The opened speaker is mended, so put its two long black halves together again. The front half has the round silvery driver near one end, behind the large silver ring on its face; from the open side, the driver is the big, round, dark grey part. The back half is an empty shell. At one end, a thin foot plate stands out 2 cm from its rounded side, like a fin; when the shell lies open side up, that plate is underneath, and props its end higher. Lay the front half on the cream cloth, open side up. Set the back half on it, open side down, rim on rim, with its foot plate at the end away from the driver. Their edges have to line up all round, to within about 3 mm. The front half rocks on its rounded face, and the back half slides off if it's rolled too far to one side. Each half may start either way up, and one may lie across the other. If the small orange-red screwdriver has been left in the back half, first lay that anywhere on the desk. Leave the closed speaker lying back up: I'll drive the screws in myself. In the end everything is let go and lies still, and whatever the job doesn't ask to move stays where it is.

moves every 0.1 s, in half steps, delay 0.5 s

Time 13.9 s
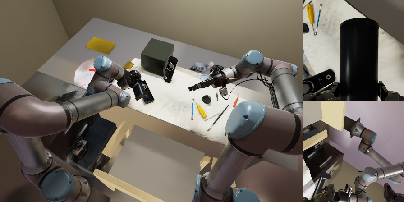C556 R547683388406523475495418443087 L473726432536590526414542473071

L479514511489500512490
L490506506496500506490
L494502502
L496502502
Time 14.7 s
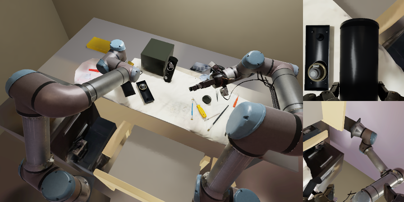C556 R547683387406523475495418443087 L458739441503600500407503462071

hold
L512502501
L522504501
L550512502
L576520505
L608526509
L630534510
L638540510
L640544510500498502490
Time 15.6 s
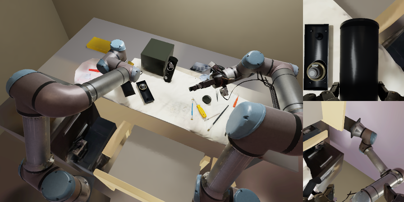C556 R547683387406523475495418443087 L458740442503600500407503462071

L622552509
L602558508
L570564505
L546566504
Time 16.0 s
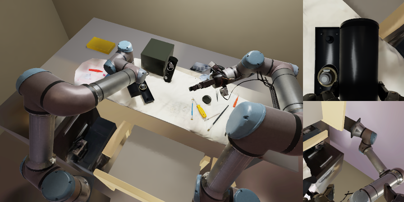C556 R547683387406523475495418443087 L471743443503600501407503462071

L526562501
L516556501
L508544500
L504536498
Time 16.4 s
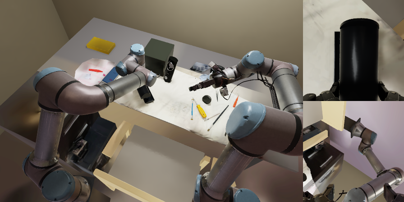C556 R547683387406523475495418443087 L485749444502600500408502462071

L502526498
L502518498
L502512498
L502510498
